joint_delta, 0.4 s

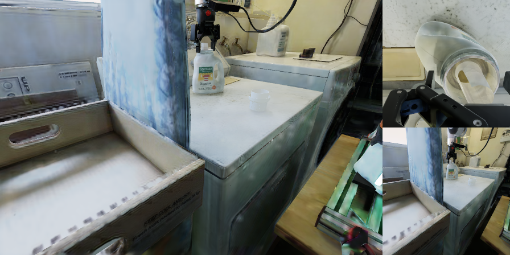R joints -9 18 14 -91 -5 110 5, 655 27 175, -1 0 -100, 0 100 0, 88. Camera 60 645 258, 67 -59 -46, -67 -74 -2

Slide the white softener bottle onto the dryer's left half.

R498486500481504505498500
